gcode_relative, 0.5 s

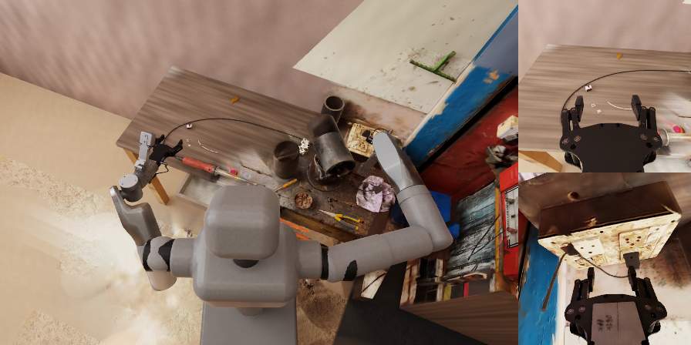R 546 -492 122, 55 -21 -81, 46 89 9, 49. L 465 325 198, 93 -28 -26, -28 -96 5, 70. Camera -172 -20 1197, 46 0 -89, 5 -100 2

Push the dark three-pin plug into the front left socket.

T1 G91 G1 X-152.0 Y-17.9 Z-34.3 A8.0 B10.0 C-26.8 S49.9
